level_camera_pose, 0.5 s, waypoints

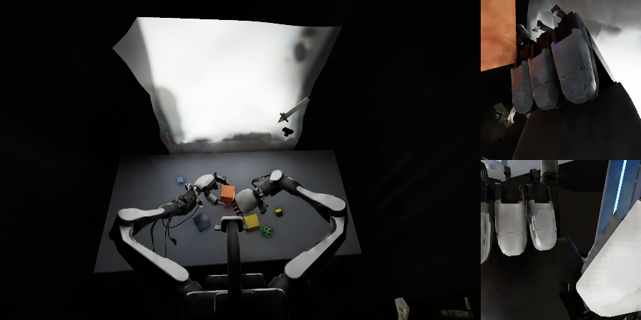R 45 1199 449, 15 83 -53, 97 -1 26, 89, tips 34 133 70, 39 17 79, 26 76 4, 40 74 -8, 53 73 -26. L -77 1190 550, 98 11 -16, 16 1 99, 82, tips 32 -128 73, 33 -21 78, 20 -73 12, 33 -72 -2, 47 -71 -15. Camera 1283, 0 85 53, 100 0 0
R511800362515583447597499526089t500500500i500500500m500500500r500500500l500500500 L481798387598511484516501599082t500500500i500500500m500500500r500500500l500500500

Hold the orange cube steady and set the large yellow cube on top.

R511800362515583447597499526094 L481799388598507483517500599063t502509500i501494499
